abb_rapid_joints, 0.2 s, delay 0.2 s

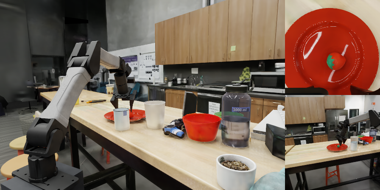R joints 11 135 123 -51 -4 -6, 518 109 64, 43 15 -89, 32 -95 -1, 74. Camera -258 -463 268, 86 50 -13, 50 -86 -3
MoveAbsJ [11.2,134.9,123.3,-51.5,-3.6,-6.3], vmax, fine, tool0;
g_MoveTo 74.0;

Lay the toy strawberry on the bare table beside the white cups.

MoveAbsJ [11.7,142.8,132.5,-49.0,-0.4,-0.7], vmax, fine, tool0;
